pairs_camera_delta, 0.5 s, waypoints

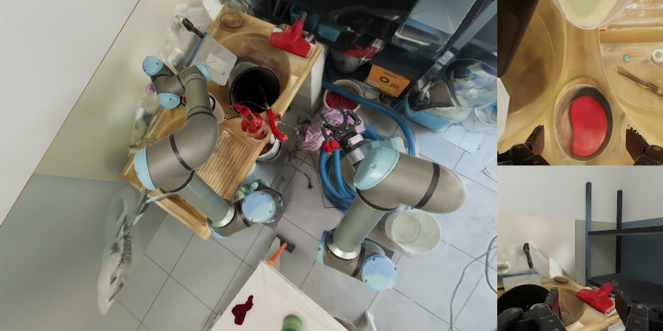R 306 -203 971, -45 -86 22, 86 -49 -13, 65. L -294 -336 1273, 22 13 97, -54 84 1, 88. Camera 1407, -23 -13 -97

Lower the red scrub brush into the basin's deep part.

R: position x=+0 y=+0 z=+0 rotation rx=-0.1 ry=+0.0 rz=+0.1 grip=-1 | L: position x=+11 y=+7 z=+51 rotation rx=-0.1 ry=-0.1 rz=-0.5
